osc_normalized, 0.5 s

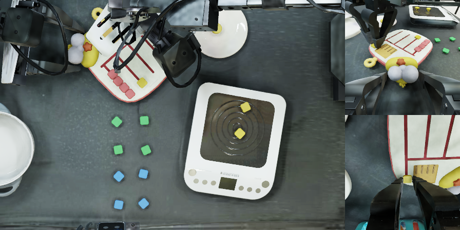R 40 -22 34, 2 4 -100, -68 73 1, 13. L -10 59 18, -14 -87 -47, -99 14 5, 54. Camera -114 -1 884, 0 -11 -99, 0 -99 11

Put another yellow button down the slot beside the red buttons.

[-0.039, -0.039, 0.017, 0.020, -0.001, -0.010, 1.00, -0.009, 0.000, 0.001, -0.001, -0.002, -0.006, 0.54]
